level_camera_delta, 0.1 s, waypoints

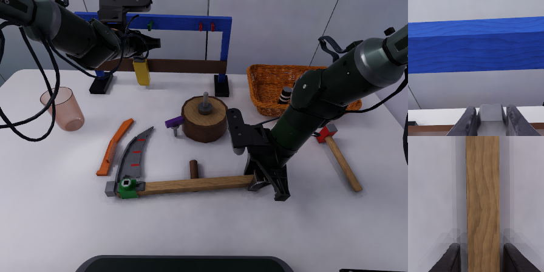R 116 418 242, -26 96 -7, -10 5 99, 29. L -174 281 560, 2 42 91, 100 -4 -1, 21. Camera 439, 2 76 65, 100 -3 0

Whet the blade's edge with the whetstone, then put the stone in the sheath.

R500500500499499500499 L498509502498500501479
